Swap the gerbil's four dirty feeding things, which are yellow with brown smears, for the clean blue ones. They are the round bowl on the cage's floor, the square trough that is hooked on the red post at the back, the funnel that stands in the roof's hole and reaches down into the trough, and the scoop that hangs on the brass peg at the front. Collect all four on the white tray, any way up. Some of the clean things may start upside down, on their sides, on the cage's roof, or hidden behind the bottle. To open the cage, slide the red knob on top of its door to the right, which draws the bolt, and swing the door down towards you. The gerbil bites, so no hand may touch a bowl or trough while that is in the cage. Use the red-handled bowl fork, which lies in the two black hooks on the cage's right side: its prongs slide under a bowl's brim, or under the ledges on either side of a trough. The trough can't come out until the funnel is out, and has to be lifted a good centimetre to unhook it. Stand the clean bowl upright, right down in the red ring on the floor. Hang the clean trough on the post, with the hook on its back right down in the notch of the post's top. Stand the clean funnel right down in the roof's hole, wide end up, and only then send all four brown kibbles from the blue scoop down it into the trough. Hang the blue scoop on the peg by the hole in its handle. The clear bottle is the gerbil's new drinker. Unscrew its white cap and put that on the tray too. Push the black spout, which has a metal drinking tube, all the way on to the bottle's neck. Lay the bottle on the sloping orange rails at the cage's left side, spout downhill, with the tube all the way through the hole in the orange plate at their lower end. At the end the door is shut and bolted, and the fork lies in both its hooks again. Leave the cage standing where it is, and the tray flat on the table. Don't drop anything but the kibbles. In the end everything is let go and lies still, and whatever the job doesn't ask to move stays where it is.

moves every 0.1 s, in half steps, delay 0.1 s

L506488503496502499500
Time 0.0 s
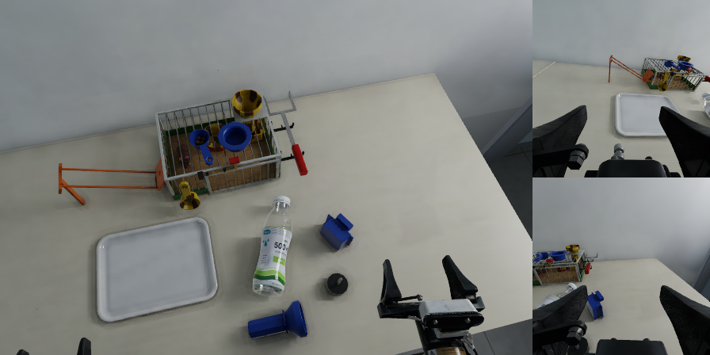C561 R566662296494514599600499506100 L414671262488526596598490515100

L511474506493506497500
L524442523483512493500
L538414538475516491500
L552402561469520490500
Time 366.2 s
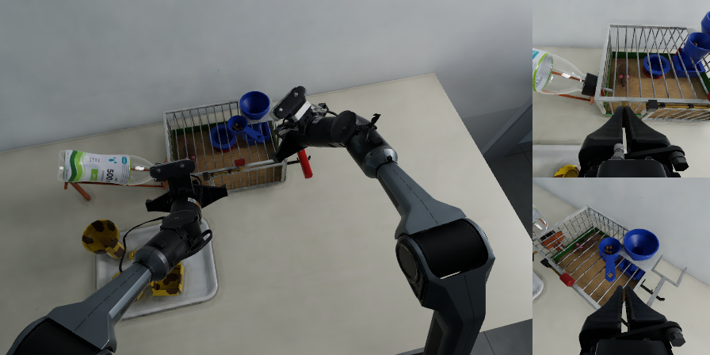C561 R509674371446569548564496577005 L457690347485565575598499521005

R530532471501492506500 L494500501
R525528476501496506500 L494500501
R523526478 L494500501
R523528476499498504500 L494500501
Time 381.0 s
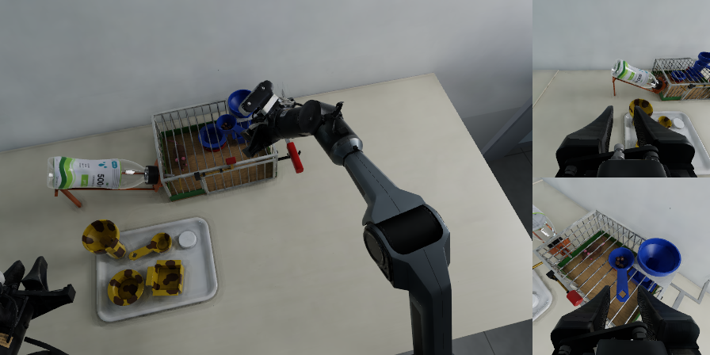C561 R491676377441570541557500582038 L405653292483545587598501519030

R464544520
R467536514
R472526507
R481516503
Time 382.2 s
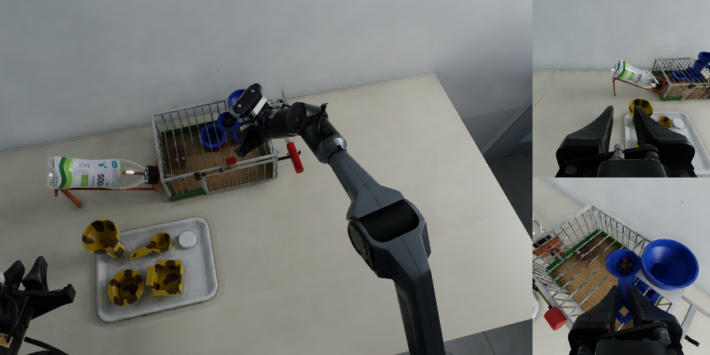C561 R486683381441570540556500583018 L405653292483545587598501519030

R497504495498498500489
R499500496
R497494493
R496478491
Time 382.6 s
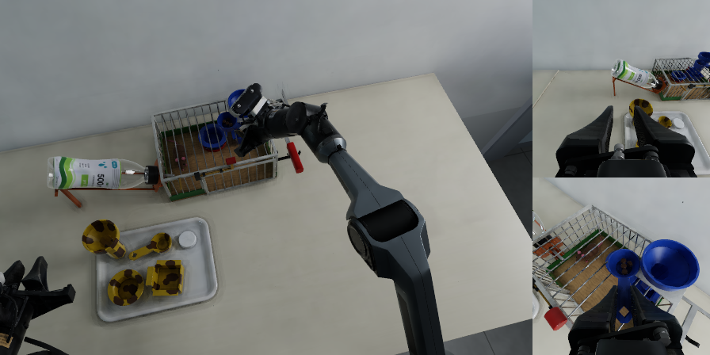C561 R486683380441570540556500583018 L405653292483545587598501519030

R496462489
R496440491
R499420496
R500418498506502503490
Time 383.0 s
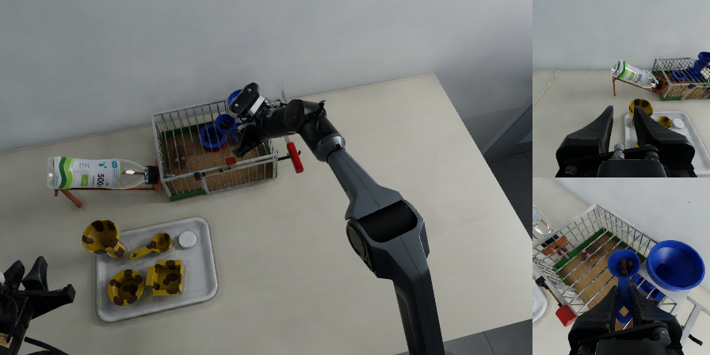C561 R485681379441572537554502584018 L405653292483545587598501519030

R500430498506502503490
R502452500
R502466500
R502474500
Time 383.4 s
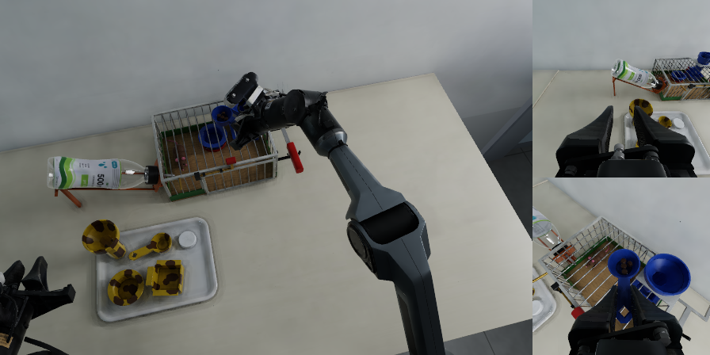C561 R484674378441572537554502584018 L405653292483545587598501519030

R502476502
R502474502
R502474502
R502476502
R502482502
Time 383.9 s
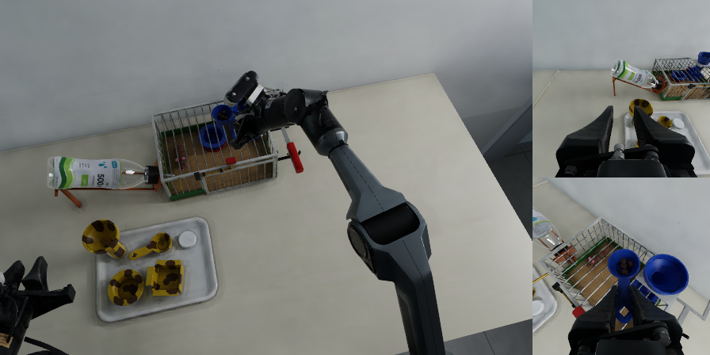C561 R485672378441571537555501584018 L405653292483545587598501519030

R502492502
hold
hold
hold
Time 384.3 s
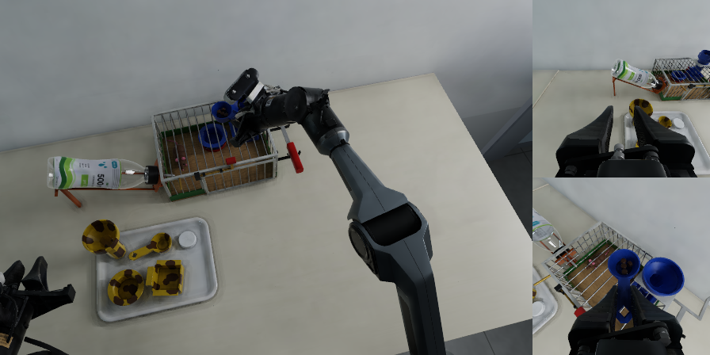C561 R485670378441571538555500584018 L405653292483545587598501519030

R503500505502502500490
R506500509
R514500521508504500490
R521500530512506500490
R531500542516510499490
R538502548516510499490
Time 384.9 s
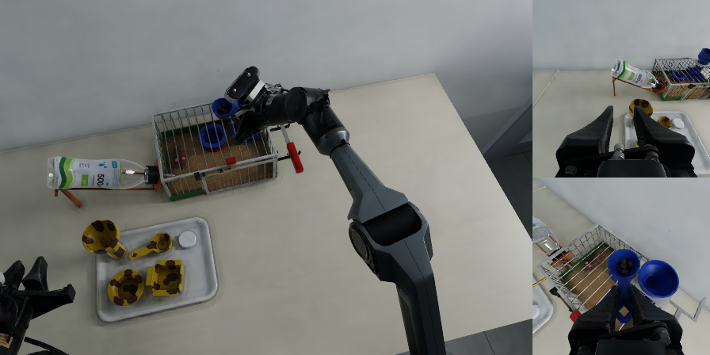C561 R485670381441569542556498583018 L405653292483545587598501519030

R538500548516510499490
R534502543516508499490
R530508534513506498490
R525510529509506498490
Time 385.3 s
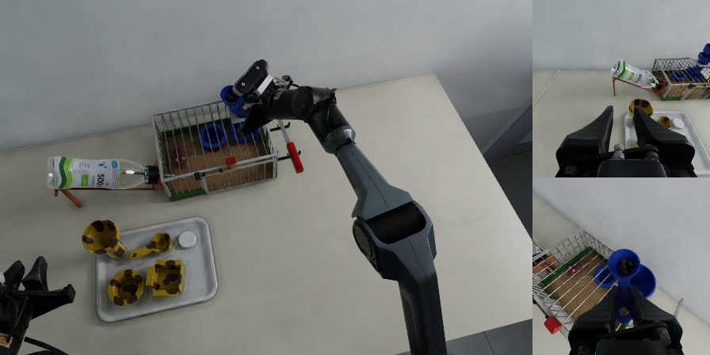C561 R490668387443564551560490579018 L405653292483545587598501519030

R522510525506506499490
R520510522506504501490
R520512522506504499490
R519516520
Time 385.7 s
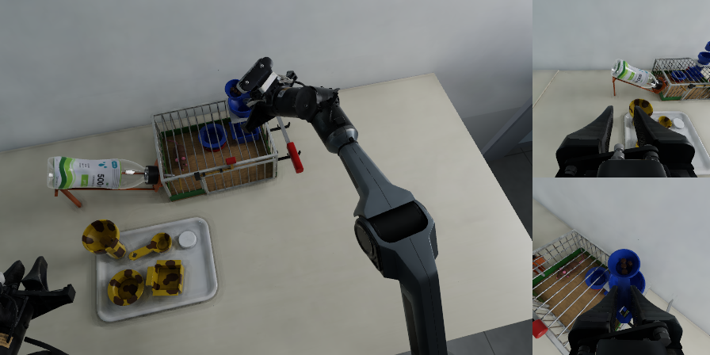C561 R492667390444562555561485578018 L405653292483545587598501519030

R517516518502504500490
R517518518502504500490
R513518517
R512520512
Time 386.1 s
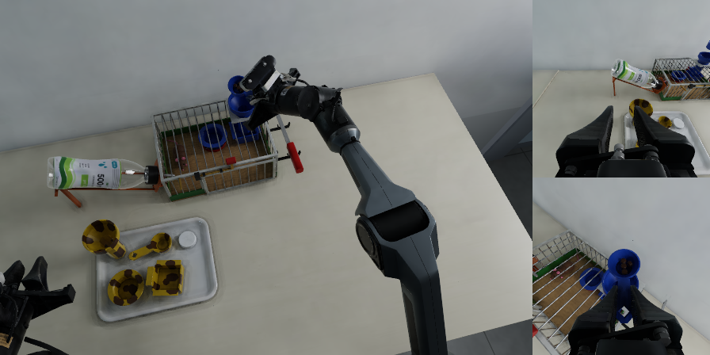C561 R493667392445560558562483577018 L405653292483545587598501519030

R509520508
R507520507
R507518507
R509518506
